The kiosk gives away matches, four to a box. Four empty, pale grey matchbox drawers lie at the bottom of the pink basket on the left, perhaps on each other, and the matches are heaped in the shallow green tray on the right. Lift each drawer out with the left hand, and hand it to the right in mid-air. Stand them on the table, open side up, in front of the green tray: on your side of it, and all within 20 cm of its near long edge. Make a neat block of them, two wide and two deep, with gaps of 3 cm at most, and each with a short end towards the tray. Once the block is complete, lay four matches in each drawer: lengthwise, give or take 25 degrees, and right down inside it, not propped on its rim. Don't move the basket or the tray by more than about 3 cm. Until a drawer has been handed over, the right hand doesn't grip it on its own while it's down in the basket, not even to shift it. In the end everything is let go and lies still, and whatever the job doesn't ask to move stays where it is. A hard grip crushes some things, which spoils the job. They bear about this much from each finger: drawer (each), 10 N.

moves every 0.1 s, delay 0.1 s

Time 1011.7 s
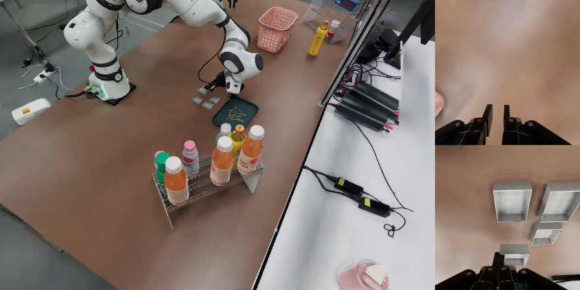C553 R499708498441571538446500416001e446584479 L531649596501600491401499487018e513548717

hold
R499497500
R499497500
R499497499
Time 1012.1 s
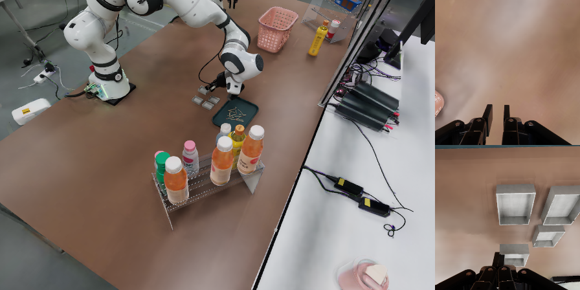C553 R500709499440571538446500416001e447585478 L531649596500600492401499487018e513548717

R498497499
R498498500
R499498500
hold
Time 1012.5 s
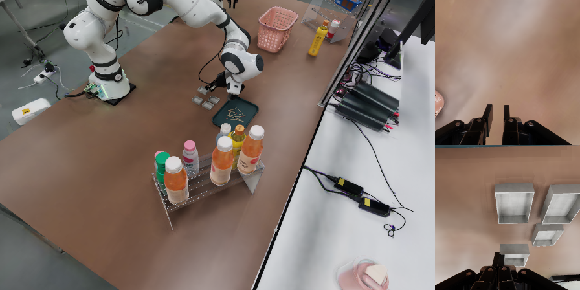C553 R500708499440571538446500416001e447585478 L531649596500600492401499487018e513548716

hold
R499504500
R499509500500500499499
R499514500
R500517500
R500519500
R501519500
R502519500
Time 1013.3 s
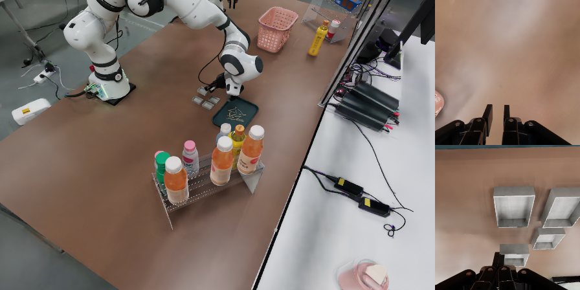C553 R499710499440570538446500416001e448586478 L531649596500600492401499487018e513548716

R502518499
R503516499
R503513499
R504510499
